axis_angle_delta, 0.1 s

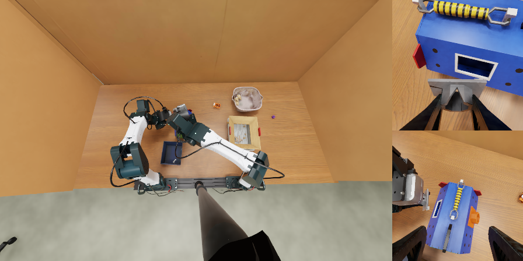R 329 93 245, 71 18 -68, 31 -95 7, 67. L 382 205 116, 32 -54 -78, -93 -35 -14, 28. Camera 19 35 896, 35 -1 -94, -2 -100 0

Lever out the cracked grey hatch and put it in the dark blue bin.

right position: 2.4 -0.3 2.7; rotation: -0.25 0.23 0.94 12.7; gripper: 6.8
left position: -0.1 -0.1 0.2; rotation: 0.98 -0.08 -0.17 0.4; gripper: 0.0
